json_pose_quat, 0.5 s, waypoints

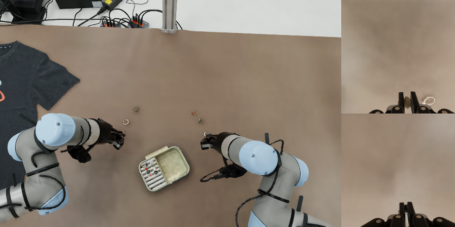R 472 -184 43, 44 24 -87, -32 94 10, 8. L 468 138 47, 25 -32 -91, 70 71 -6, 13. Camera 211 -28 844, 40 -1 -92, 3 -100 3
{"right": {"position": [0.472, -0.184, 0.043], "rotation": [0.242, -0.145, 0.955, 0.088], "gripper": 0.008}, "left": {"position": [0.468, 0.138, 0.047], "rotation": [0.180, 0.363, 0.908, -0.107], "gripper": 0.013}}

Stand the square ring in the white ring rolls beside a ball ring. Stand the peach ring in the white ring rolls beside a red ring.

{"right": {"position": [0.426, -0.159, 0.085], "rotation": [0.231, 0.097, 0.955, 0.160], "gripper": 0.000}, "left": {"position": [0.422, 0.100, 0.095], "rotation": [0.133, 0.208, 0.961, -0.127], "gripper": 0.000}}
